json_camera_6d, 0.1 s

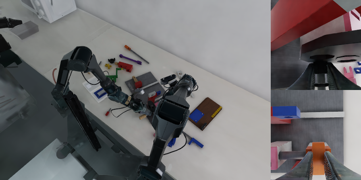R 185 46 961, -15 35 93, 89 -37 28, 16. L 72 123 981, 81 48 33, 34 8 -94, 18. Camera 907, 0 -58 -81
{"right": {"position": [0.185, 0.046, 0.961], "rotation": [-0.438, -0.863, 0.253, 0.887, -0.368, 0.281], "gripper": 0.016}, "left": {"position": [0.072, 0.123, 0.981], "rotation": [0.480, -0.872, 0.093, 0.336, 0.085, -0.938], "gripper": 0.018}}

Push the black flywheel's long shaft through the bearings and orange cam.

{"right": {"position": [0.186, 0.046, 0.961], "rotation": [-0.438, -0.862, 0.254, 0.886, -0.368, 0.281], "gripper": 0.029}, "left": {"position": [0.072, 0.123, 0.981], "rotation": [0.480, -0.872, 0.093, 0.336, 0.085, -0.938], "gripper": 0.000}}
